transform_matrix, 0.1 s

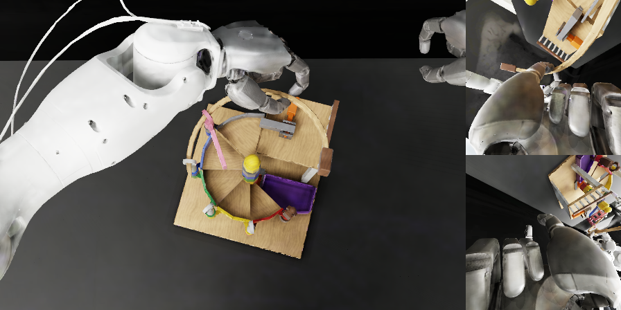R 583 -269 250, 2 26 -97, -100 6 0, 23, tips -48 -78 195, -44 -108 195, -26 -77 96, -8 -80 90, 10 -86 79. L 500 -51 286, -32 -49 -81, 84 -54 -1, 6, tips -42 88 188, -41 100 188, -25 79 99, -6 81 93, 14 87 84. Camera 260 33 1030, 20 0 -98, 2 -100 0
right matrix: -0.058 -0.998 0.017 0.583 -0.965 0.061 0.255 -0.269 -0.256 -0.002 -0.967 0.250; gripper: 0.023; thumb: -0.048 -0.078 0.195; index: -0.044 -0.108 0.195; middle: -0.026 -0.077 0.096; ring: -0.008 -0.080 0.090; little: 0.010 -0.086 0.079
left matrix: 0.434 0.841 -0.322 0.500 0.685 -0.540 -0.489 -0.051 -0.585 -0.009 -0.811 0.286; gripper: 0.006; thumb: -0.042 0.088 0.188; index: -0.041 0.100 0.188; middle: -0.025 0.079 0.099; ring: -0.006 0.081 0.093; little: 0.014 0.087 0.084

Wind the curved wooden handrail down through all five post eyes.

right matrix: -0.057 -0.998 0.018 0.583 -0.965 0.059 0.255 -0.269 -0.256 -0.003 -0.967 0.250; gripper: 0.026
left matrix: 0.410 0.860 -0.305 0.502 0.700 -0.511 -0.499 -0.047 -0.585 -0.009 -0.811 0.285; gripper: 0.000
